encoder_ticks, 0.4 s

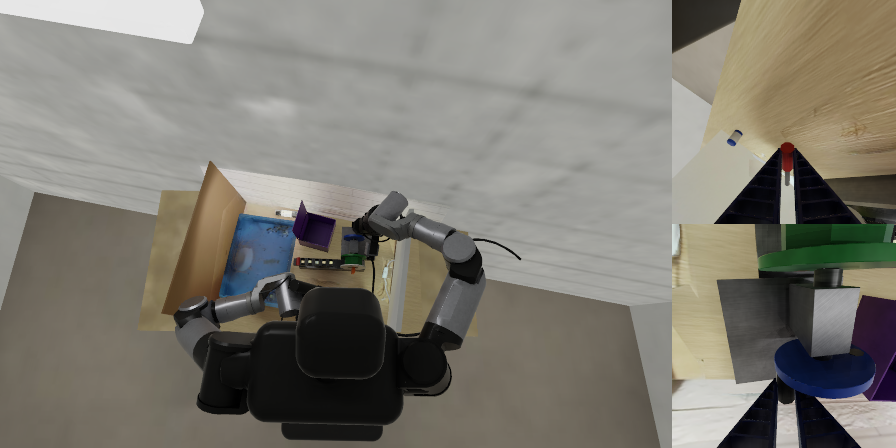R joints 94 -172 -86 -81 85 -51 -37, 433 -112 90, 0 17 -99, 2 99 17, 17. L joints -26 41 -60 -124 44 61 -110, 174 -27 54, -5 -51 -86, 77 52 -36, 13. Camera 66 -12 1362, 30 0 -95, 2 -100 1
3113,88,1072,1126,3015,1462,1627,17,1750,2513,1365,642,2554,2746,793,13

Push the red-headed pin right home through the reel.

3113,88,1072,1126,3015,1462,1627,0,1844,2500,1422,643,2520,2692,679,0
